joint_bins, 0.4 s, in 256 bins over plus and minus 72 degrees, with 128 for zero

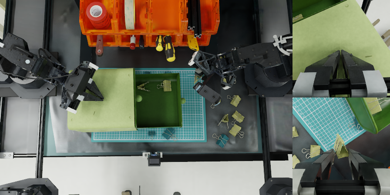R joints 12 -18 37 -5 54 -45, -46 -165 157, 2 29 -96, 50 83 26, 23. L joints -24 -33 43 1 32 -1, -138 164 237, -30 -68 -67, -91 41 0, 0. Camera -275 24 1008, 18 0 -98, -1 -100 0

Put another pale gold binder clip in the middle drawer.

136 159 84 114 145 180 14 128 128 128 128 128 128 0
